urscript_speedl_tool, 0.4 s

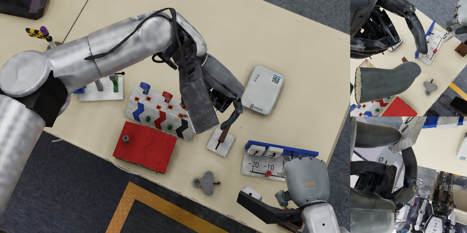R 254 1050 173, 11 98 17, -39 -11 91, 3, tips -22 156 33, -9 159 81, -19 121 31, -40 123 35, -59 115 34. L 78 865 234, -19 72 -67, -97 -25 0, 19, tips 45 -121 83, 40 -147 118, 16 -111 61, -1 -116 67, -23 -112 66. Camera 1228, 0 96 28, 100 0 0

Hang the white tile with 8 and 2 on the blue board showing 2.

speedl(in_tool([-0.066, -0.033, 0.088, 0.32, 0.27, 0.49]), a=5) # right
rq_move(255) # right
set_thumb([0.000, 0.000, 0.000]) # right
set_index([0.000, 0.000, 0.000]) # right
set_middle([0.000, 0.000, 0.000]) # right
set_ring([0.000, 0.000, 0.000]) # right
set_little([0.000, 0.000, 0.000]) # right
speedl(in_tool([0.000, 0.000, 0.000, 0.00, 0.00, 0.00]), a=5) # left
rq_move(186) # left
set_thumb([0.000, 0.000, 0.000]) # left
set_index([0.000, 0.000, 0.000]) # left
set_middle([0.000, 0.000, 0.000]) # left
set_ring([0.000, 0.000, 0.000]) # left
set_little([0.000, 0.000, 0.000]) # left
